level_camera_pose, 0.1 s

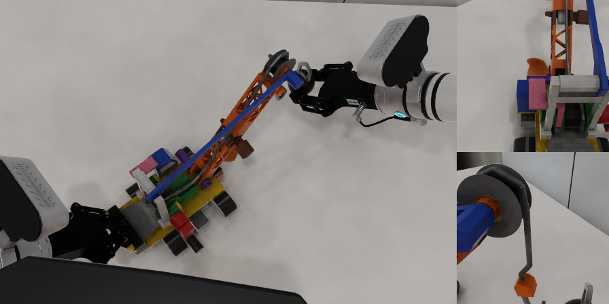R 122 656 376, -63 64 44, 57 0 82, 41. L -150 658 157, 49 79 38, 63 -2 -77, 12. Camera 756, 0 93 38, 100 0 0
R531664344437564544557500582041 L462665289549579538563498423012

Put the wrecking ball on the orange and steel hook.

R527668343437564544557500582029 L462665289548579538563498423000
